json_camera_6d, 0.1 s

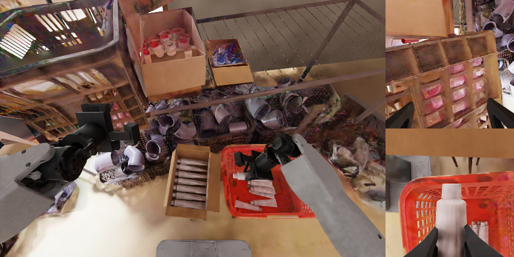R 203 177 712, -38 61 70, 2 -75 66, 24. L -221 -25 524, 7 -41 91, 4 91 41, 78. Base. Head 0 58. Camera 1421, 0 -52 -85
{"right": {"position": [0.203, 0.177, 0.712], "rotation": [-0.924, -0.267, -0.273, 0.021, -0.749, 0.662], "gripper": 0.024}, "left": {"position": [-0.221, -0.025, 0.524], "rotation": [0.996, -0.006, -0.084, 0.040, 0.912, 0.408], "gripper": 0.078}, "base": [0.000, 0.000, 0.000], "head": [0.000, 1.019]}

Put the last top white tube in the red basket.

{"right": {"position": [0.262, 0.168, 0.736], "rotation": [-0.935, -0.250, -0.253, 0.008, -0.725, 0.689], "gripper": 0.010}, "left": {"position": [-0.221, -0.025, 0.524], "rotation": [0.996, -0.006, -0.084, 0.041, 0.912, 0.408], "gripper": 0.078}, "base": [0.000, 0.000, 0.000], "head": [0.000, 1.020]}
